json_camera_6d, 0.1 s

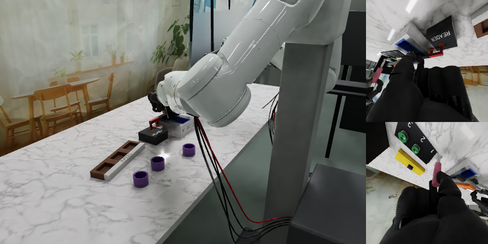R 98 -185 1238, -28 95 12, 81 30 -51, 16, tips 8 -122 197, 5 -152 195, -9 -122 125, 3 -126 100, 12 -121 79. L -46 -40 1077, 39 50 77, -82 -21 54, 15, tips -15 130 215, -14 150 195, -22 125 120, -8 126 111, 4 126 102. Camera 496, -1 -92 -39
{"right": {"position": [0.098, -0.185, 1.238], "rotation": [0.517, 0.046, 0.854, 0.810, 0.296, -0.507], "gripper": 0.016, "thumb": [0.008, -0.122, 0.197], "index": [0.005, -0.152, 0.195], "middle": [-0.009, -0.122, 0.125], "ring": [0.003, -0.126, 0.100], "little": [0.012, -0.121, 0.079]}, "left": {"position": [-0.046, -0.040, 1.077], "rotation": [-0.429, 0.842, -0.326, -0.815, -0.205, 0.542], "gripper": 0.015, "thumb": [-0.015, 0.130, 0.215], "index": [-0.014, 0.150, 0.195], "middle": [-0.022, 0.125, 0.120], "ring": [-0.008, 0.126, 0.111], "little": [0.004, 0.126, 0.102]}}

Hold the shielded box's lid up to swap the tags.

{"right": {"position": [0.095, -0.182, 1.232], "rotation": [0.520, 0.044, 0.853, 0.809, 0.297, -0.508], "gripper": 0.001, "thumb": [0.008, -0.122, 0.197], "index": [0.005, -0.152, 0.195], "middle": [-0.009, -0.122, 0.125], "ring": [0.003, -0.126, 0.100], "little": [0.012, -0.121, 0.079]}, "left": {"position": [-0.067, -0.070, 1.080], "rotation": [-0.433, 0.842, -0.321, -0.816, -0.216, 0.536], "gripper": 0.003, "thumb": [-0.015, 0.130, 0.215], "index": [-0.014, 0.150, 0.195], "middle": [-0.022, 0.125, 0.120], "ring": [-0.008, 0.126, 0.111], "little": [0.004, 0.126, 0.102]}}
